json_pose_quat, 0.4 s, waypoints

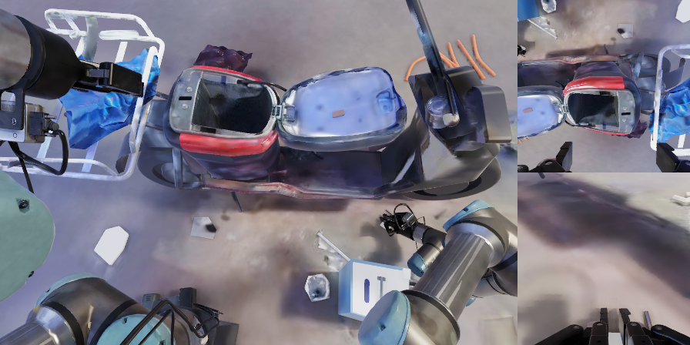R 578 -331 21, 47 58 -66, 78 -62 0, 16. L 366 334 1048, 49 -1 -87, 1 100 -1, 87. Camera 93 28 1397, 41 16 -90, 17 -98 -9
{"right": {"position": [0.578, -0.331, 0.021], "rotation": [0.177, -0.821, -0.396, -0.371], "gripper": 0.016}, "left": {"position": [0.366, 0.334, 1.048], "rotation": [0.255, 0.002, 0.967, -0.006], "gripper": 0.087}}

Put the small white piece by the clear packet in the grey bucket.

{"right": {"position": [0.551, -0.353, 0.021], "rotation": [0.169, -0.828, -0.394, -0.360]}}
